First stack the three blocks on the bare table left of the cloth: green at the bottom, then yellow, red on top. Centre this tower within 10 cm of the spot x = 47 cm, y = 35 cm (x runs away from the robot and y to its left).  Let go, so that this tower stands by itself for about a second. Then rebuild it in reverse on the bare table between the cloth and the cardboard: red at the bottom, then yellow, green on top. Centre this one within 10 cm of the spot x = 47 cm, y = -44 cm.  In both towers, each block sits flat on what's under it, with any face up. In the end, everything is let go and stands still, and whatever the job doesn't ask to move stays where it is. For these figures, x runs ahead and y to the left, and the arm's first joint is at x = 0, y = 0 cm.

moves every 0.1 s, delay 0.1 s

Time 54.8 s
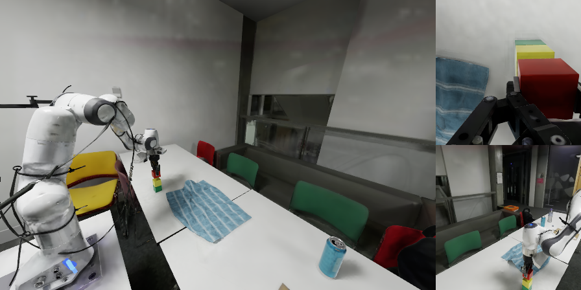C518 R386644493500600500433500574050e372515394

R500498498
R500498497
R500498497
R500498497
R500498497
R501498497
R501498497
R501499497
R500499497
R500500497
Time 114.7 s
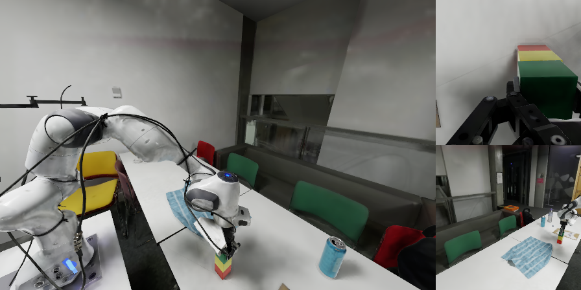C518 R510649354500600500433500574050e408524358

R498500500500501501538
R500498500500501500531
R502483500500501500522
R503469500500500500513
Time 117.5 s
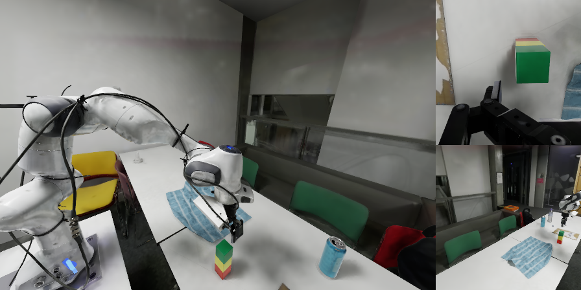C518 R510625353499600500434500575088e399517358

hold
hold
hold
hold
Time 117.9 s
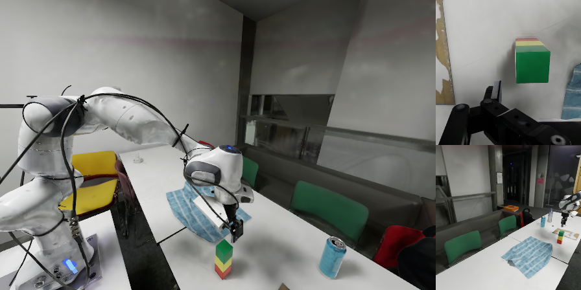C518 R510625353499600500434500575088e399517358

hold
hold
hold
hold
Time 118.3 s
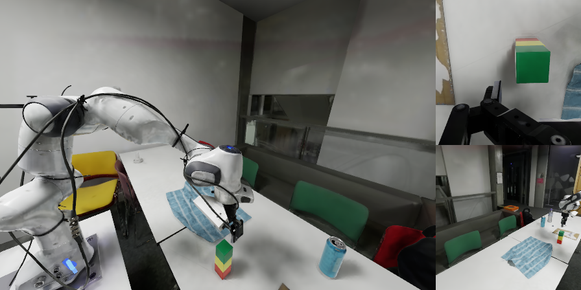C518 R510625353499600500434500575088e399517358

done
